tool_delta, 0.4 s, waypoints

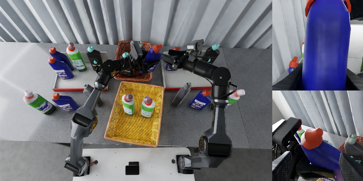R 137 519 421, -78 19 59, 61 41 68, 64. L 93 597 464, 94 7 34, 33 8 -94, 41. Camera 926, 1 90 44, 100 -1 0

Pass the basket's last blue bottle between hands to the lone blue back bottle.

R510491543498503494501 L502499499501500500459
